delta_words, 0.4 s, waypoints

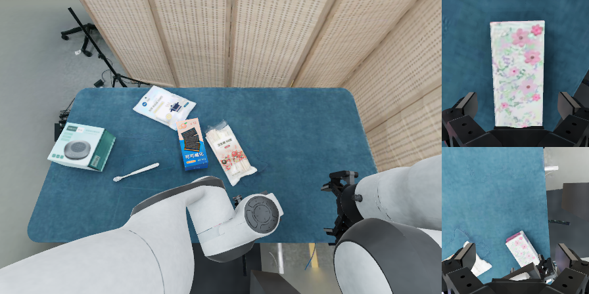R 249 457 30, -2 100 1, -13 1 -99, 85. L 79 703 16, 1 100 0, 40 0 -92, 85. Camera 766, 0 92 38, 100 0 0

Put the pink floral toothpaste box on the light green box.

L left 1 down 19 near 2 tipaway 0
